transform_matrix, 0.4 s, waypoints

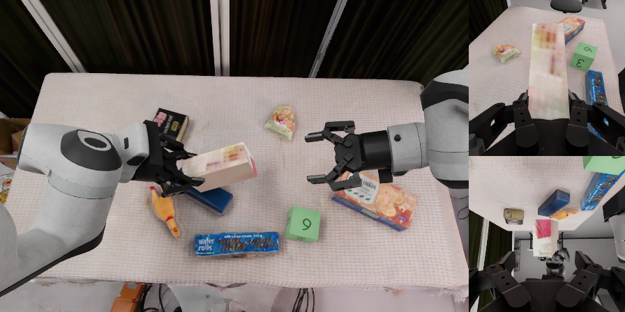R 441 -161 217, -1 91 -42, -100 0 1, 85. L 420 85 173, 15 -74 -65, -97 -25 6, 46. Camera 180 2 852, 38 -1 -93, 4 -100 2
right matrix: -0.005 -1.000 -0.006 0.441 -0.420 -0.004 0.907 -0.161 -0.907 0.007 -0.420 0.217; gripper: 0.085
left matrix: 0.209 -0.967 0.146 0.420 -0.620 -0.247 -0.745 0.085 0.756 0.065 -0.651 0.173; gripper: 0.046

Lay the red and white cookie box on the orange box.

right matrix: -0.005 -1.000 -0.007 0.441 -0.420 -0.004 0.908 -0.161 -0.908 0.008 -0.420 0.217
left matrix: 0.085 -0.994 0.067 0.434 -0.566 -0.104 -0.818 0.046 0.820 0.032 -0.571 0.174
